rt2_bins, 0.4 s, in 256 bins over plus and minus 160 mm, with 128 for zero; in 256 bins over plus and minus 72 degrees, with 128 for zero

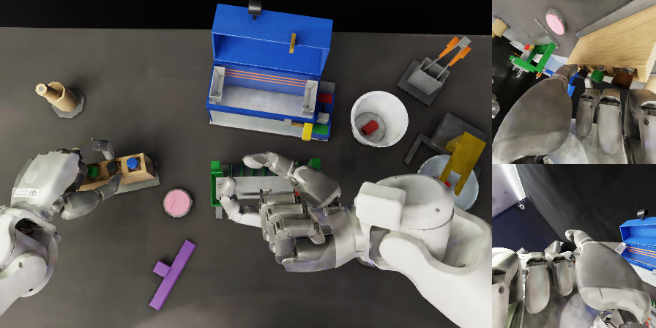R 381 23 327, 54 73 40, 78 -62 8, 21, tips -51 -72 198, -48 -99 197, -29 -70 100, -9 -76 95, 9 -85 85. L 416 246 94, 27 -53 -81, 92 38 6, 27, tips -46 79 194, -43 112 193, -23 78 97, -4 79 91, 17 85 83. Camera 302 11 866, 16 1 -99, 4 -100 -1

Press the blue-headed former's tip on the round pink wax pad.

0 128 128 128 128 128 128 191 128 128 128 128 128 128 128 128 128 128 128 128 128 128 128 128 128 132 128 128 128 176 128 128 128 128 128 128 128 128 128 128 128 128 128 128 128
